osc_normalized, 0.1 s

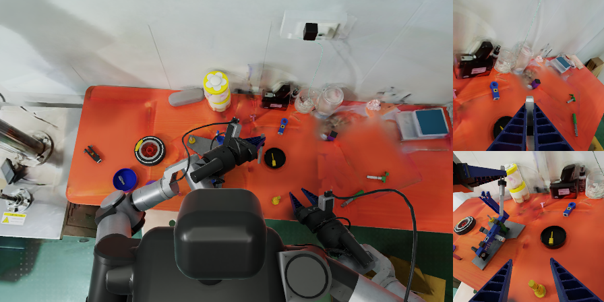R 225 -278 214, 82 42 -39, 32 -90 -30, 50. L 407 -163 258, 56 -78 -29, -60 -62 51, 10. Camera 41 -34 1244, 31 0 -95, -1 -100 0

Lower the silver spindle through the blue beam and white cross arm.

[0.000, 0.000, 0.000, 0.000, 0.000, 0.000, 0.04, -0.002, -0.016, 0.005, 0.001, -0.011, -0.007, 1.00]
